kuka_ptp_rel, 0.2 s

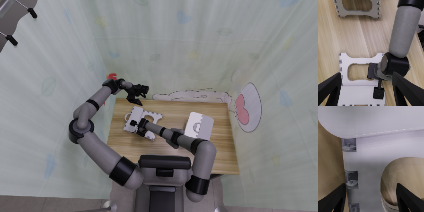R joints -22 -20 -64 -49 6 62 -12, 368 168 37, 8 15 -99, 93 -38 2, 57. L joints -102 53 -97 -84 52 -9 -74, 410 140 457, -15 -56 -82, -97 25 1, 57. Camera -119 22 1350, 49 2 -87, 5 -100 1

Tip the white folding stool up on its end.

R: PTP_REL {A1 1.73, A2 -5.30, A3 3.30, A4 10.37, A5 -6.24, A6 -5.04, A7 -1.83}
R: GRIP(57.9)
L: GRIP(58.4)
